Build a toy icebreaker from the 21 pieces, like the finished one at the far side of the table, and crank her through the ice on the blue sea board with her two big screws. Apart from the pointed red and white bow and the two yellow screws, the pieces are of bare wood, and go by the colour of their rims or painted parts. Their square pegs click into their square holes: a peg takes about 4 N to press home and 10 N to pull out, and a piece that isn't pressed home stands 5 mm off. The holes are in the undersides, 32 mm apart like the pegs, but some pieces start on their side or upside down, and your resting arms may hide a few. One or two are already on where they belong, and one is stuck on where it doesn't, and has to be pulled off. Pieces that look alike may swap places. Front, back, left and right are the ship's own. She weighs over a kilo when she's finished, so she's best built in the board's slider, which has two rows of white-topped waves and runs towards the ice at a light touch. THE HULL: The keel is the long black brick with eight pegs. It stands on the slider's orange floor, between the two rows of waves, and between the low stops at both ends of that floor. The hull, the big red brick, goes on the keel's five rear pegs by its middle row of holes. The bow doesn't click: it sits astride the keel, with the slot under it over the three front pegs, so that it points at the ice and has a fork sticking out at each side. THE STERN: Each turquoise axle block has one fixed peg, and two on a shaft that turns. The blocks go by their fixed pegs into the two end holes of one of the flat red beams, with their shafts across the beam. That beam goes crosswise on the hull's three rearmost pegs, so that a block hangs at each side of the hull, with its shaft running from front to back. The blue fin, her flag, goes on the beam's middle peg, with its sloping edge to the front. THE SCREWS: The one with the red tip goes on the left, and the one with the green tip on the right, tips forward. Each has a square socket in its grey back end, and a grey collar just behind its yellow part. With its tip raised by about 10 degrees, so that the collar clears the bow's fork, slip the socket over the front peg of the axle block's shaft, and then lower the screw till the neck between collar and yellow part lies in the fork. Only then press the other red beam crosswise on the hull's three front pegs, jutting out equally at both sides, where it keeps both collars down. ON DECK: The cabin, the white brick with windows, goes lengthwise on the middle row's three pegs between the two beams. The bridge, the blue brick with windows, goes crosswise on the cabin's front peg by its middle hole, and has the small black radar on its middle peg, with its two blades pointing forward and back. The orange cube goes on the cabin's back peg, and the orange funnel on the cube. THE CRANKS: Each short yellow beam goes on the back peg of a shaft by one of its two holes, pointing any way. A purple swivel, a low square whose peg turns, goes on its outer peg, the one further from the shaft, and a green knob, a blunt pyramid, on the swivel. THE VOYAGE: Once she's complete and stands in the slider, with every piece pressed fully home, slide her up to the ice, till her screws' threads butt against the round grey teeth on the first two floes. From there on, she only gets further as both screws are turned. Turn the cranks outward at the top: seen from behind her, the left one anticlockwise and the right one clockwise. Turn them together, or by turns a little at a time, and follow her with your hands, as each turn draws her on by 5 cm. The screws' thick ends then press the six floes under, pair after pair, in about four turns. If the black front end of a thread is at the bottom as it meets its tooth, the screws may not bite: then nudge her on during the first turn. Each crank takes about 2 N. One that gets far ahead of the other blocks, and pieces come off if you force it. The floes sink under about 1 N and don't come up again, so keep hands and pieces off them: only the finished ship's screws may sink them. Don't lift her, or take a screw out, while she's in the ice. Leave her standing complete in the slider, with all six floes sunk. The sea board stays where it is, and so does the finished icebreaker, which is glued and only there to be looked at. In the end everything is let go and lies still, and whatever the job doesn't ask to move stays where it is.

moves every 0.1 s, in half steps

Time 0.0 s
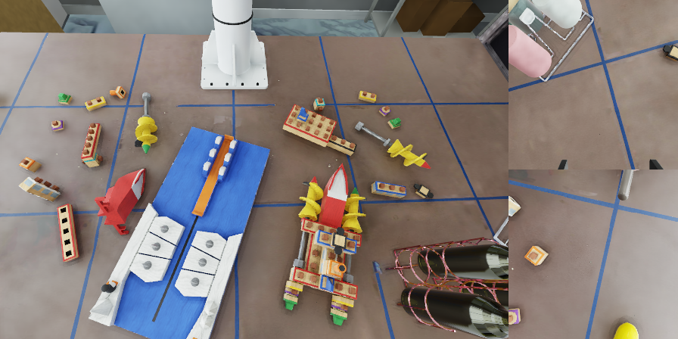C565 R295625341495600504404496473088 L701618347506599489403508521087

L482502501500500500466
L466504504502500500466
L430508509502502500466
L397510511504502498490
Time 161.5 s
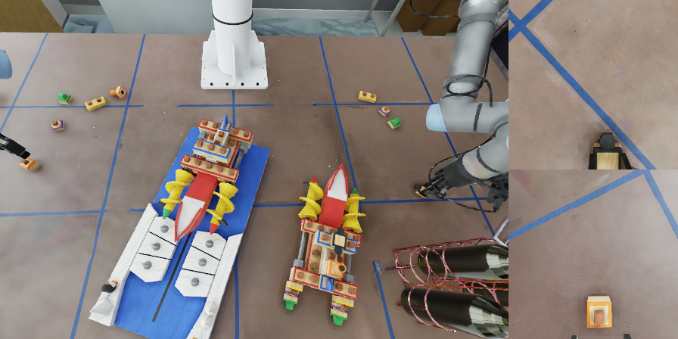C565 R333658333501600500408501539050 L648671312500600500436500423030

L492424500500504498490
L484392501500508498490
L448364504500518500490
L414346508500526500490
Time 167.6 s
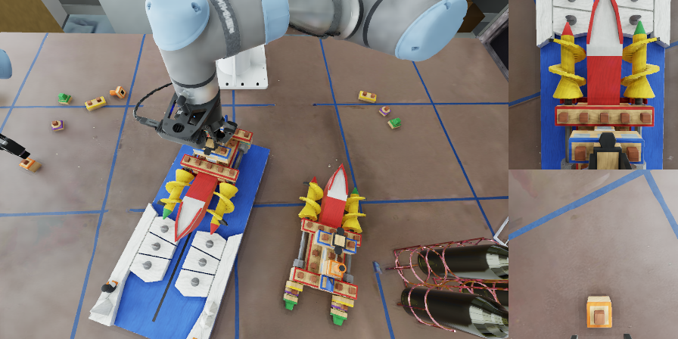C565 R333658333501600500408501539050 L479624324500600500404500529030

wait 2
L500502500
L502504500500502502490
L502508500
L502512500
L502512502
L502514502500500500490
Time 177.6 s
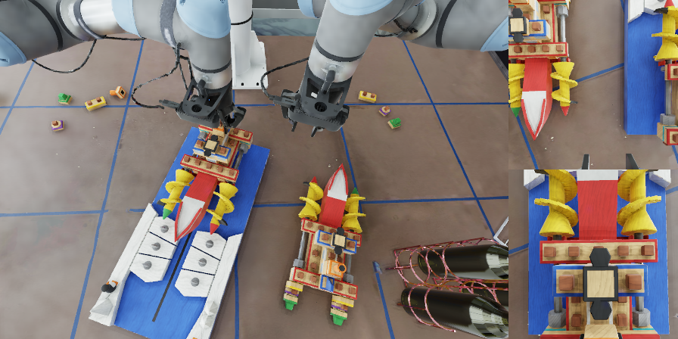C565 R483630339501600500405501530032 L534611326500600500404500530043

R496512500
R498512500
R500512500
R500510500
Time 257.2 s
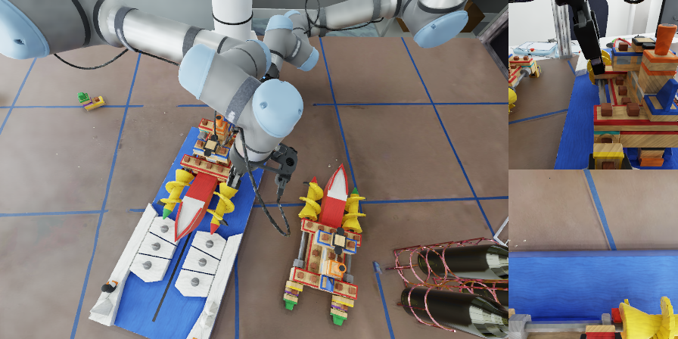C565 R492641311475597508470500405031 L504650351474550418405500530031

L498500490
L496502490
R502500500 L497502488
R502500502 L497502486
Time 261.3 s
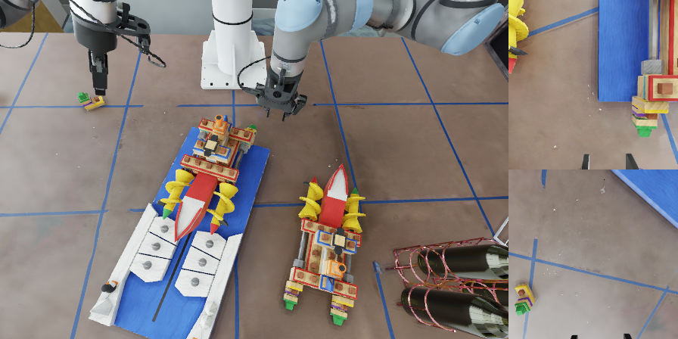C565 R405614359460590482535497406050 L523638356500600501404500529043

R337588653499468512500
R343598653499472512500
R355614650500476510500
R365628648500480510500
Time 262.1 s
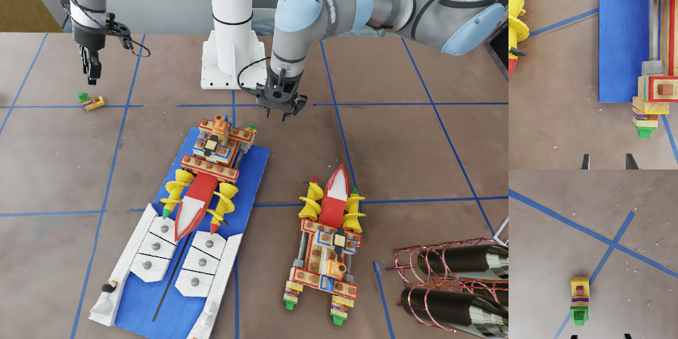C565 R375644393457587475550500414050 L523638356500600500404500529043

R454612550
R461592524
R472562509
R482540501
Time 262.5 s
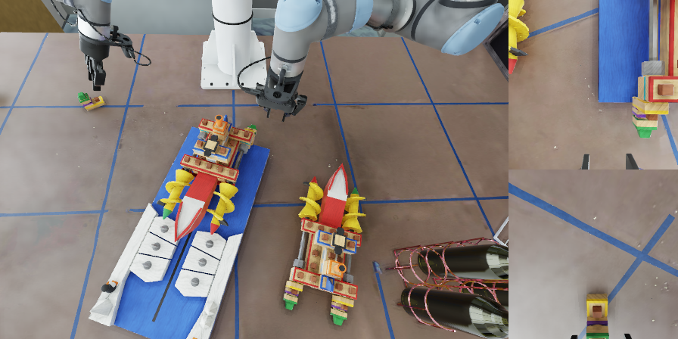C565 R370655398457587475551500414050 L523638356500600500404500529043

R488522499
R494512500
R496506500
R496502500
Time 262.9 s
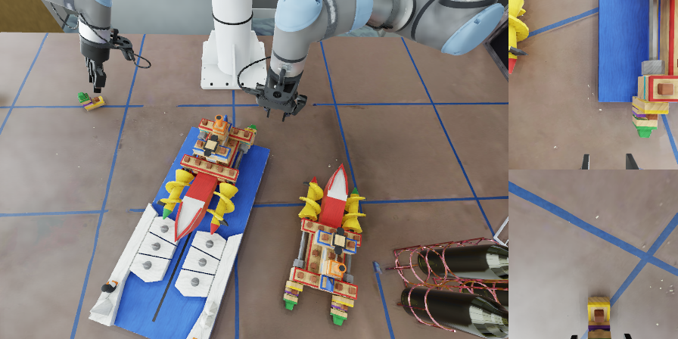C565 R369657398457587475551500414050 L523638356500600500404500529043

hold
hold
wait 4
R500514498
R498528496
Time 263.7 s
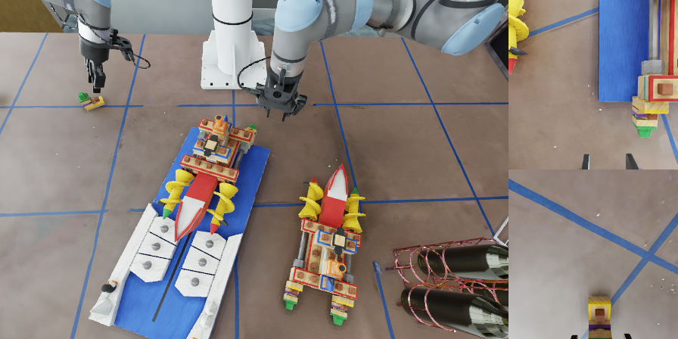C565 R369657398457587475551500414050 L523638356500600501404500529043

R494552494
R494568492
R488572489
R484572489
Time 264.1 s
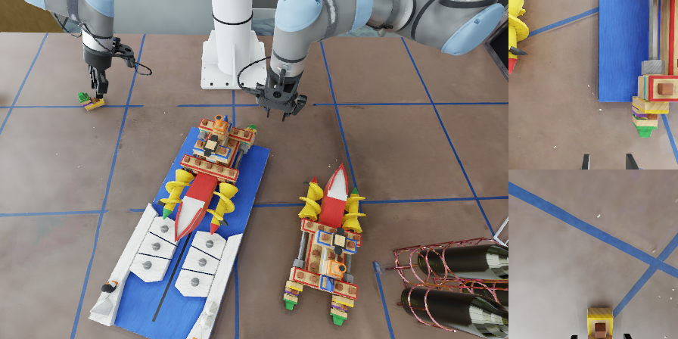C565 R368663397457587475551500414050 L523638356500600501404500529043

R484560489
R484548489
R490532492
R494520494
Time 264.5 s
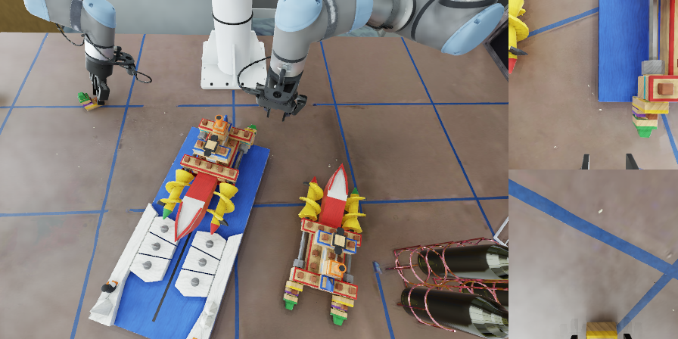C565 R366671396457587475551500414050 L523638356500600501404500529043

R498510496
R500504498
hold
hold
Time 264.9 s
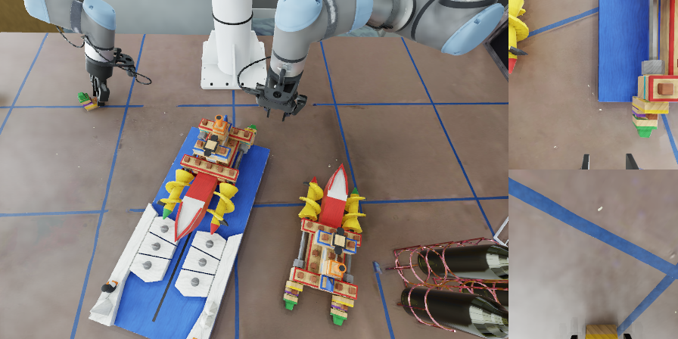C565 R365672395457587475551500414050 L523638356500600501404500529043

hold
R502500500500500500460
R502500500500500500460
R500500500500500500460
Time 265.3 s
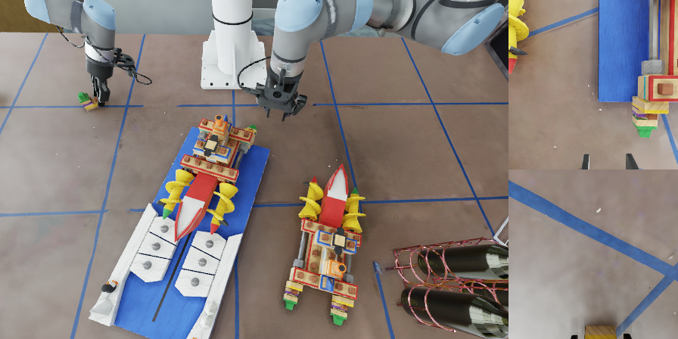C565 R366672395457587475551500414050 L523638356500600501404500529043

hold
R498500500500500502462
R498500500500500502469
R498480500500500502469
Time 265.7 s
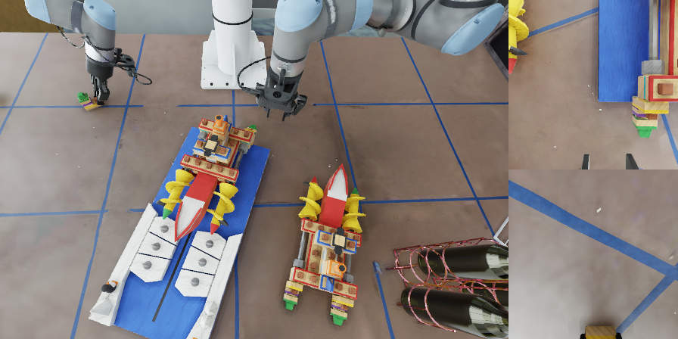C565 R366672395457587475551500414031 L523638356500600501404500529043

R500460500500500500469
R510426496488508489490
R516398493477518477490
R541390482460532458490
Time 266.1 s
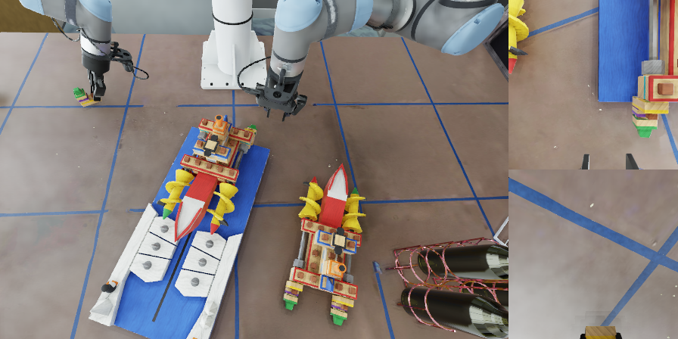C565 R366666395458587474549498413031 L523638356500600501404500529043

R563388471447546442490
R586400462439556425490
R602412455438562413490
R612428451442564403490
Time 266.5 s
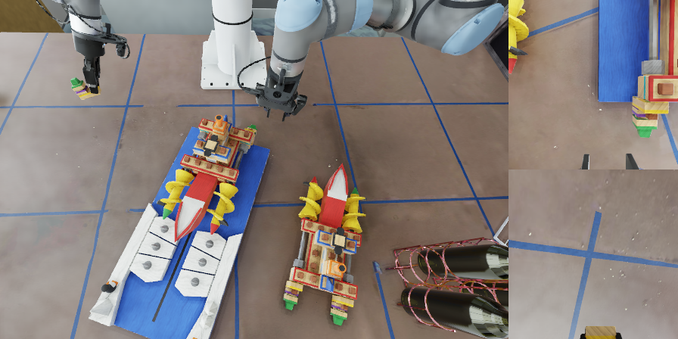C565 R375653391476588458523463410031 L523638356500600501404500529043

R618440449447564398490
R620452447453564392490
R623460445459562388490
R619472445467560384490
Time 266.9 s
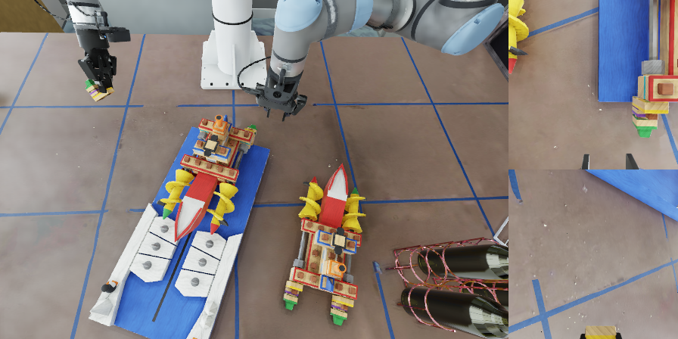C565 R390647384501582443479444420031 L523638356500600501404500529043

R619478445473558381490
R618490447481554377490
R616498449488550375490
R604510455493544380490
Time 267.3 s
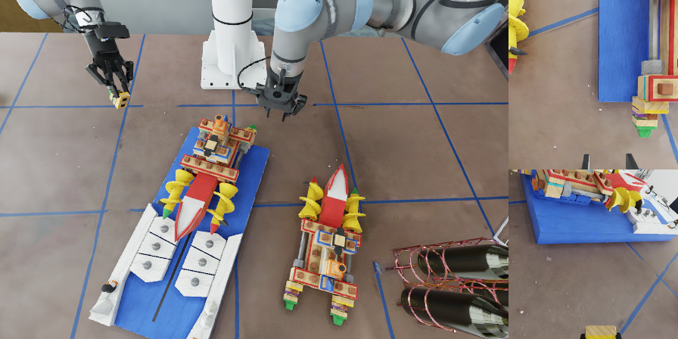C565 R404646378526569433437460434031 L523638356500600500404500529043

R590518456497538386490
R568534467500528404490
R547546474502522420490
R529554483502514446490
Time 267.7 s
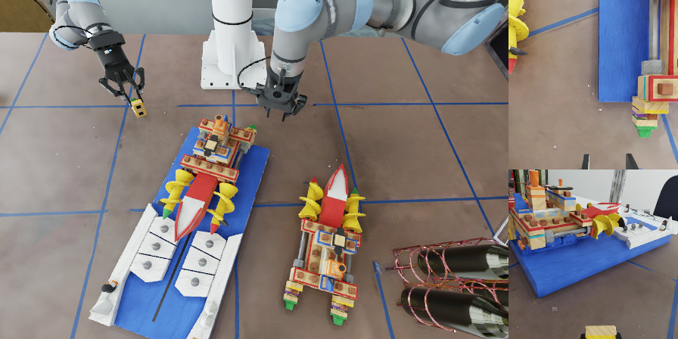C565 R414650374543555428418491444031 L523638356500600500404500529043

R515560489502508466490
R506546494501504482490
R502530496500502490490
R502518498
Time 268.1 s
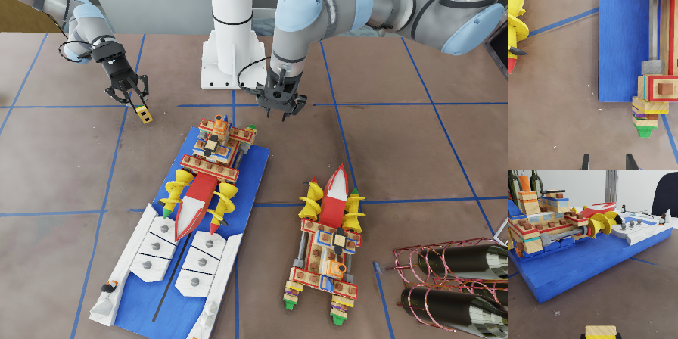C565 R415656373546550427416500446031 L523638356500600500404500529043

R500508500
hold
hold
hold
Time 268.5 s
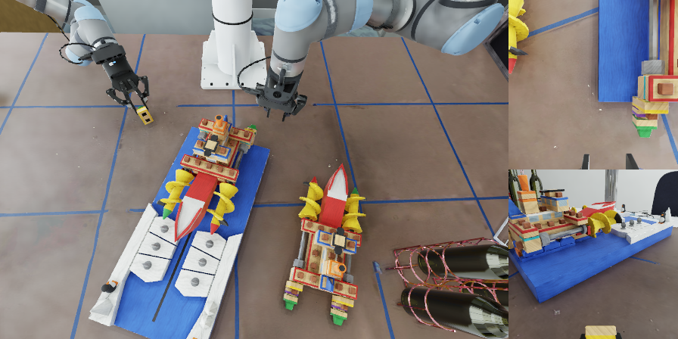C565 R415657373547550427416500446031 L523638356500600500404500529043

hold
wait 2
R502508500
R502516500
R502526500
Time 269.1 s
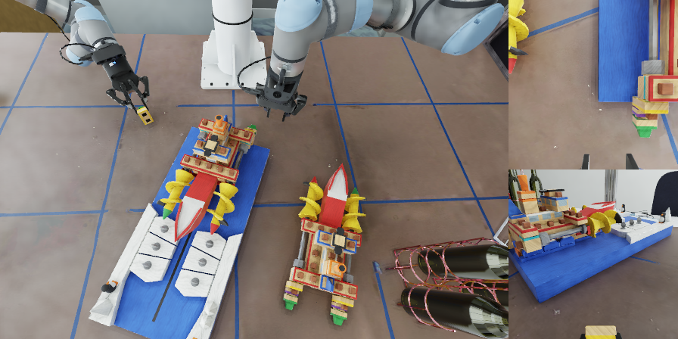C565 R415657373547550427416501446031 L523638356500600500404500529043

R502532500
R500530498
R500526498
R500518498
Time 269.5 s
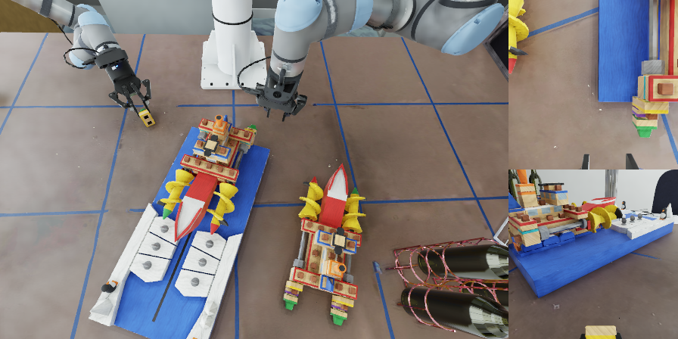C565 R415661373547550427416501446031 L523638356500600500404500529043

R500512498
R500506498
hold
hold
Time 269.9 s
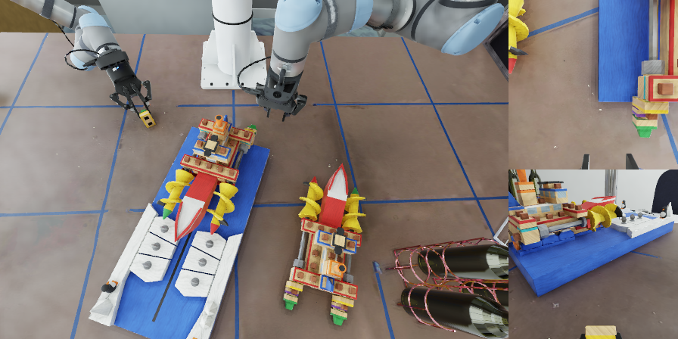C565 R415662373547550427416501446031 L523638356500600500404500529043

hold
R500502500500500502519
R500500500500500502519
R491490514500500502519
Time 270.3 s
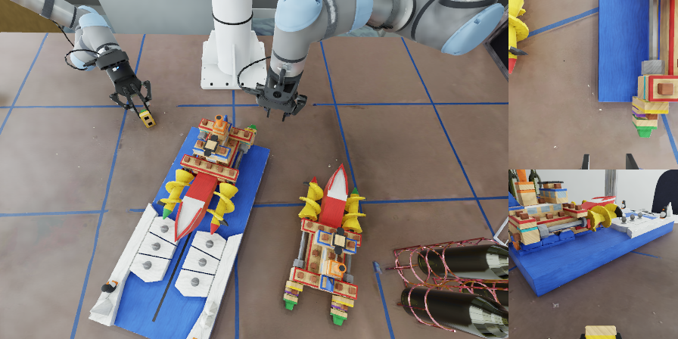C565 R415662373547550427416501446031 L523638356500600500404500529043

R485482527500500502519
R476462537508500506517
R474448541516500511500
R476436537537500522500
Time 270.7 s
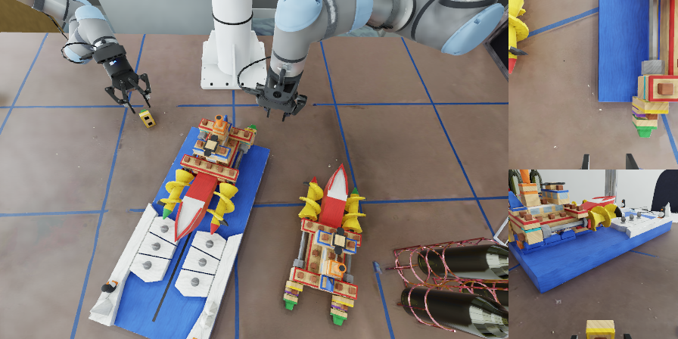C565 R413658377546553428416500446050 L523638356500600500404500529043

R478428533555500532500
R483434527570500543500
R483438519580502552500
R483452515582502552500
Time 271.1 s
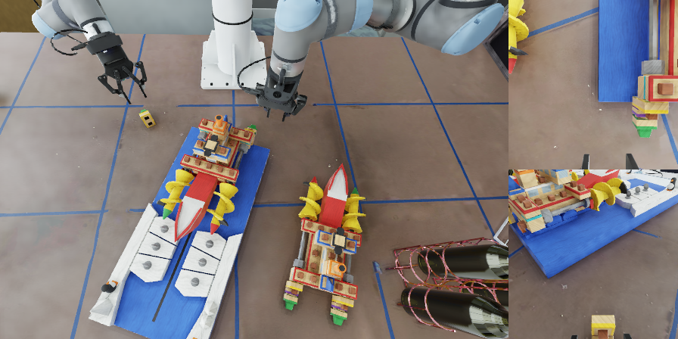C565 R412652380538572442416501445050 L523638356500600500404500529043

R483462511580502552500
R486482507568502543500
R492500504558502537500
R498518498539502524500
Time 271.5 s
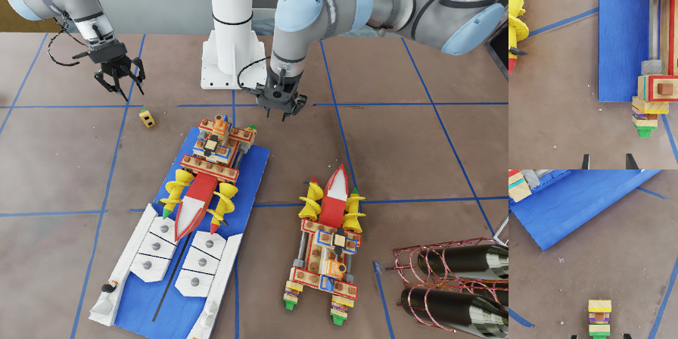C565 R411649381520593468416500446050 L523638356500600500404500529043

R502530492525502515500
R504526492514502507500
R500522494506502504500
R500514496
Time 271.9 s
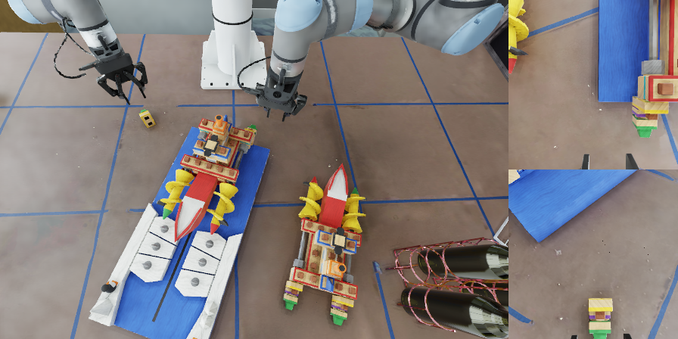C565 R411652380515596478416501446050 L523638356500600500404500529043

R498508498
R498504498
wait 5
R506508490
R515516481
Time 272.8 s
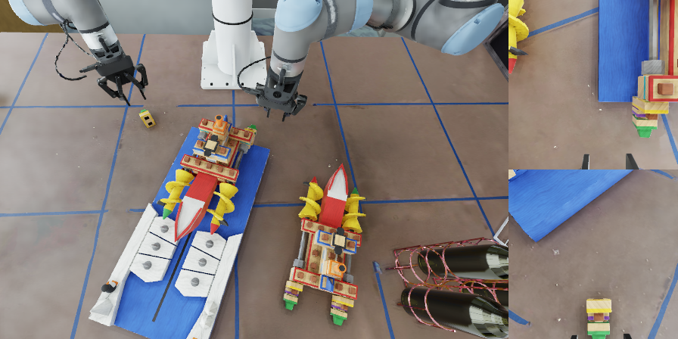C565 R411653380514597478415500447050 L523638356500600500404500529043

R519536471
R524554465
R521564469
R519568475
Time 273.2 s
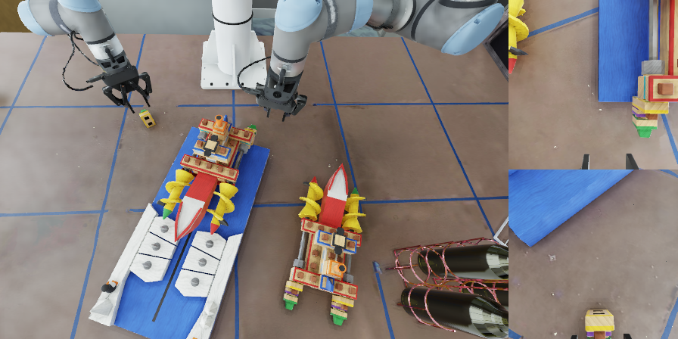C565 R413657376514597478415500447050 L523638356500600500404500529043

R515558481
R511550486
R506534490
R504520494
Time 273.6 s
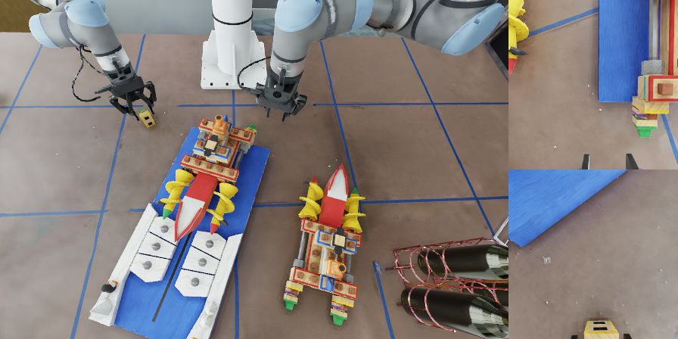C565 R415665374514597478415500447050 L523638356500600500404500529043

R502510498
R502504500
hold
hold
hold
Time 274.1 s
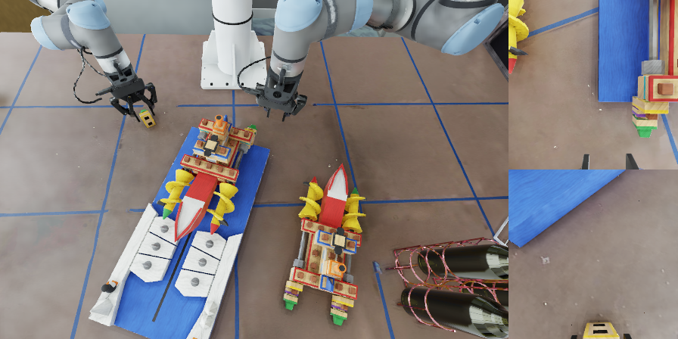C565 R415666374514597478415500447050 L523638356500600500404500529043

R502500500500498500460 L491494486500494502506
R500500500500498500460 L481488471500486502506
R500500500500500500460 L467474442502468506506
L452464420504452508506
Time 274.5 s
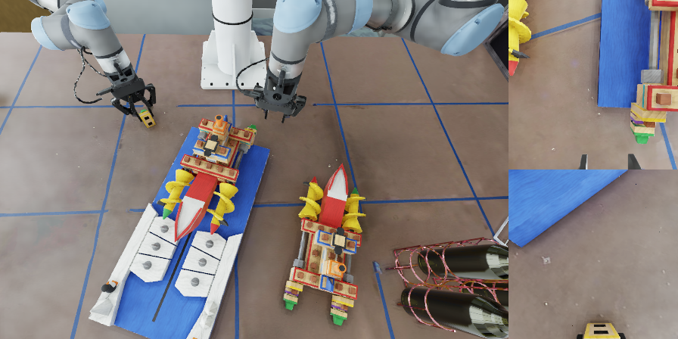C565 R415665374514597478416500446038 L522637354500600500403500526048

R500500500500500500462 L439450395506428510500
R500500500500500500468 L429438377507410512500
R500482500500500500468 L426432369511394515500
R500464500500500500468 L424430364513386515500
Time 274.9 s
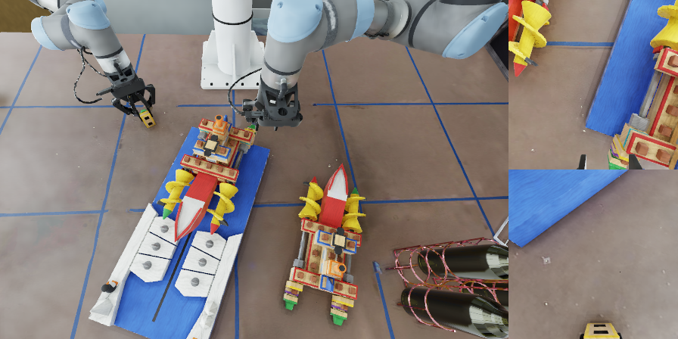C565 R415665374514597478416500446032 L515631341495600502400495495049

R516430503502510500490 L426432369517380515500
R532404503502520500490 L426436373519378515500
R584404506504540500490 L429444381523378515500
R634410510504556500490 L431450387525378513500
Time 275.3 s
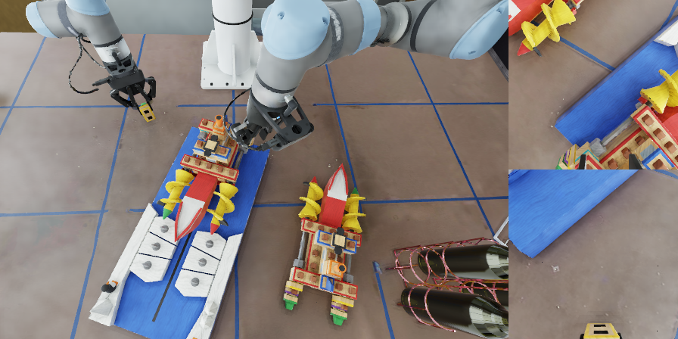C565 R420656374512597478412500453032 L505623324486599505419491441049

R680434510504570500490 L436468401525386513500
R708454513504576502490 L442482413526392511500
R724474508502580502490 L451508436524410509500
R732490504500582502490 L456530454522424507500
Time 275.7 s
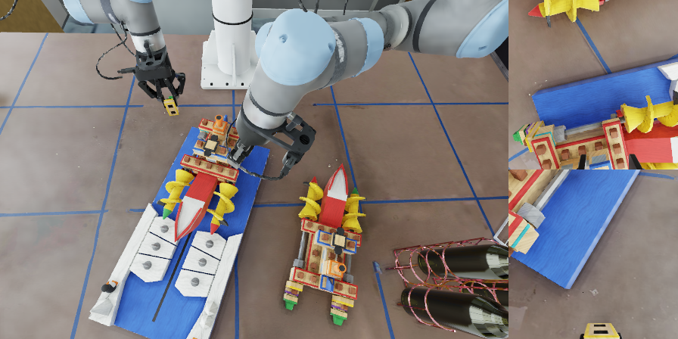C565 R443650375505597477402501482032 L497621314478597507454496411049

R722502494498582502490 L465544472516450505500
R713508484496580502490 L473552487510468502500
R666508459496570500490 L482542495506484502500
R623508437496562500490 L486530503502492500500
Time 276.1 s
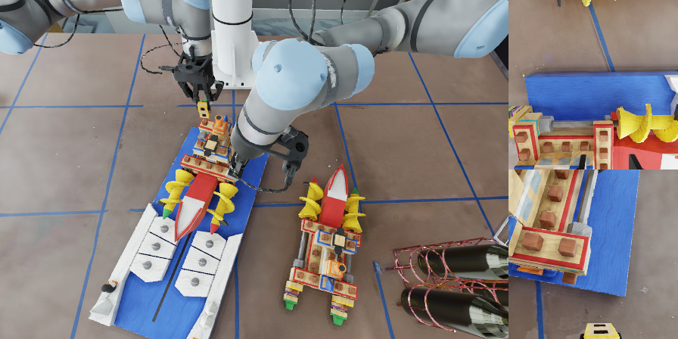C565 R468651374496597476401500515032 L494626311476597508469500405049

R571504431496542500490 L492518504
R533502427498528500490 L494510504
R512500447498516500490 L496506504
R502500464498508500490 L498504502
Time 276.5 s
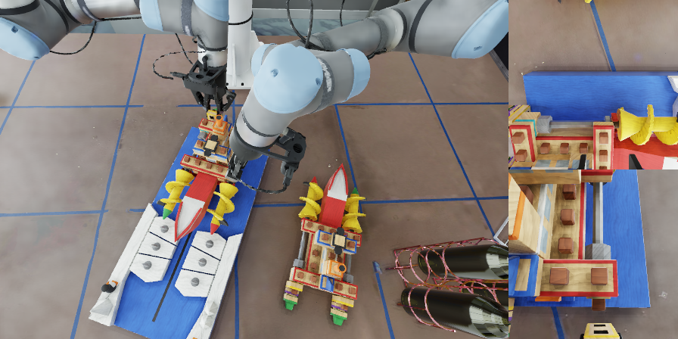C565 R475652366493597476404500529032 L494627311476597508471500404049

R501500478 L498502502
R501498488
R500498494
R500498496
